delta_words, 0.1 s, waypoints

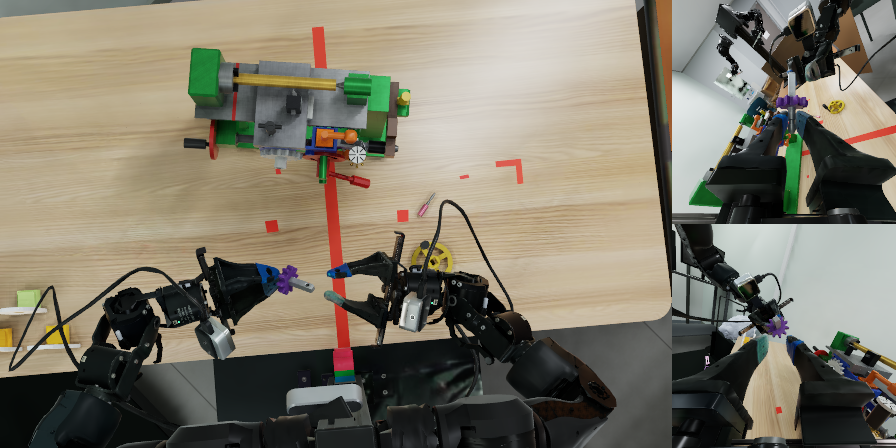R -8 1195 17, -95 -28 8, 17 -32 93, 21. L -83 1198 28, 96 6 28, 15 74 -66, 9. Camera 1470, 0 100 8, 100 0 0

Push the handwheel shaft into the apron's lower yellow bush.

R right 36 down 14 near 35 tipaway 4 ccw 4 tipright 9 open 1 L right 24 down 20 near 26 tipnear 8 cw 4 tipright 3 close 9
